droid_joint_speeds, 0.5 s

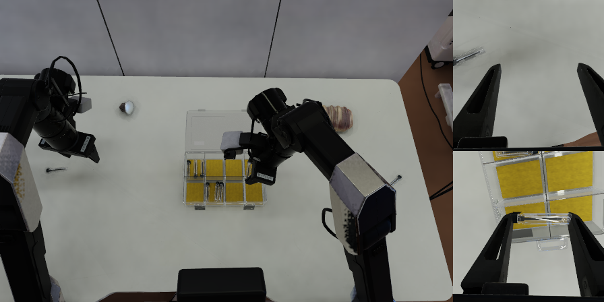R joints 31 126 -121 73 17 -48, 327 -77 93, 1 34 -94, 99 -15 -5, 49. L joints -2 125 -120 82 -5 12, 366 308 80, 0 -9 -100, -24 -97 9, 69. Camera 11 8 850, 43 -4 -90, -1 -100 4

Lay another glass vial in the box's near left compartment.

[0.32, 0.22, -0.22, -0.21, 0.03, 0.14, 0.60, 0.29, -0.03, 0.42, -0.40, 0.14, -0.29, 0.28]
